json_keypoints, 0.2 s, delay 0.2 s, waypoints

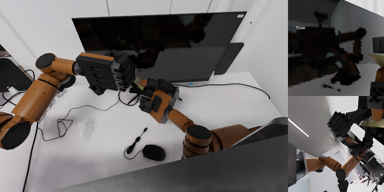R 479 -67 243, 27 72 64, -37 -53 76, 44, tips -96 -75 148, -99 -120 154, -75 -137 150, -37 -90 43, -19 -109 34. L 518 -48 323, 77 -59 -24, -35 -70 62, 3, tips -95 83 139, -82 93 136, -46 89 122, -37 91 42, -18 109 35. Base. Head -12 55. Camera 96 -13 705, 57 -12 -82, -21 -98 0
{"right": {"points": [446.6, -154.4, 167.0, 490.5, -50.3, 218.7, 466.5, -84.6, 267.8], "thumb": [-96.3, -75.2, 147.6], "index": [-99.2, -120.4, 154.3], "middle": [-75.1, -137.0, 149.8], "ring": [-37.1, -90.2, 43.2], "little": [-19.1, -109.0, 34.4]}, "left": {"points": [424.9, 23.0, 351.1, 513.6, -55.8, 329.8, 521.6, -39.7, 315.6], "thumb": [-95.4, 83.1, 139.3], "index": [-81.6, 92.9, 135.5], "middle": [-45.8, 88.8, 122.3], "ring": [-37.3, 90.8, 42.0], "little": [-18.5, 109.2, 35.1]}, "base": [0.0, 0.0, 0.000], "head": [-0.210, 0.958]}

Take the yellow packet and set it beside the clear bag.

{"right": {"points": [444.4, -158.4, 162.4, 488.3, -54.5, 214.4, 464.3, -88.6, 263.2], "thumb": [-96.3, -75.9, 147.0], "index": [-99.9, -121.0, 153.6], "ring": [-37.7, -90.6, 42.3], "little": [-19.3, -109.2, 34.1]}, "left": {"points": [424.8, 23.1, 350.4, 513.9, -55.0, 328.9, 521.5, -39.7, 315.5], "thumb": [-95.1, 82.3, 140.3], "index": [-81.6, 93.4, 136.6], "ring": [-37.5, 91.0, 41.7], "little": [-18.7, 109.4, 34.8]}, "head": [-0.203, 0.945]}
